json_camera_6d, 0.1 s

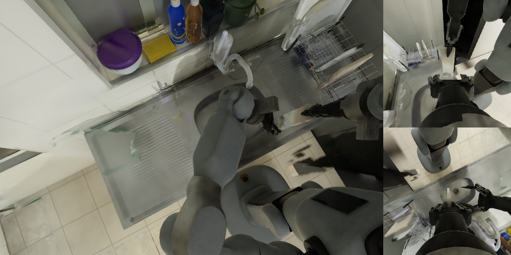R 404 -48 757, -17 4 98, -99 -1 -17, 14. L 332 -29 802, 71 10 69, 5 98 -19, 85. Camera 1076, 1 -20 -98
{"right": {"position": [0.404, -0.048, 0.757], "rotation": [0.001, 0.999, -0.040, -0.986, -0.006, -0.168], "gripper": 0.014}, "left": {"position": [0.332, -0.029, 0.802], "rotation": [0.700, -0.171, -0.693, 0.046, 0.980, -0.195], "gripper": 0.085}}

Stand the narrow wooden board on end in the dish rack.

{"right": {"position": [0.437, -0.057, 0.758], "rotation": [-0.087, 0.994, -0.065, -0.989, -0.094, -0.115], "gripper": 0.000}, "left": {"position": [0.304, -0.029, 0.790], "rotation": [0.703, -0.175, -0.690, 0.053, 0.980, -0.194], "gripper": 0.086}}
